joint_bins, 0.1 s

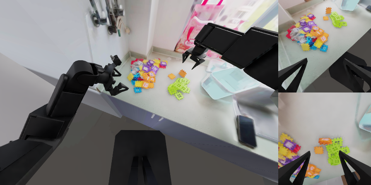R joints -75 33 79 -60 -104 -80 62, 670 -326 110, 1 -1 -100, -82 -57 -1, 78. L joints 19 -31 -19 120 56 -22 -79, 469 108 164, 33 -63 -70, -89 -46 0, 99. Torso joints 41. Base. Camera 218 23 482, 51 0 -86, 1 -100 1

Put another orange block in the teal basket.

131 128 126 130 128 129 126 199 128 128 128 128 128 128 128 252 128 128 128 128
